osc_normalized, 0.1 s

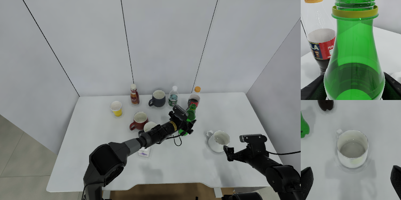R 185 -296 197, 69 4 -72, 5 -100 -1, 98. L 362 -125 166, 58 -74 -34, -79 -61 -1, 62. Camera -63 68 844, 63 0 -78, -2 -100 -2

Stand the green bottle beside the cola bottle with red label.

[0.000, 0.000, 0.000, 0.000, 0.000, 0.000, -1.00, 0.058, 0.013, -0.044, -0.003, -0.005, 0.018, -0.01]
